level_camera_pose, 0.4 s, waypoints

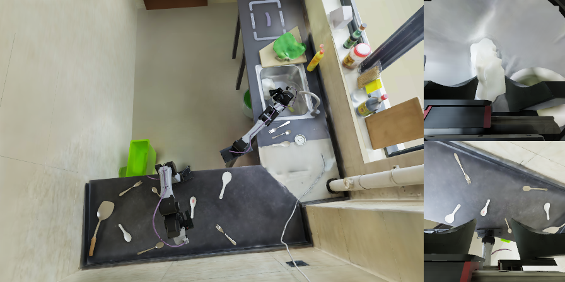R -168 1308 -113, 19 87 -46, -92 0 -39, 87. L 515 1758 890, -14 39 91, 70 69 -18, 63. Camera 1632, 0 97 26, 100 0 0
R458827222519587454408500461087 L629940473486539591570569482063

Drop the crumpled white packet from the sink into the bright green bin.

R458827222520586454408500461087 L631931471486539591571568482024
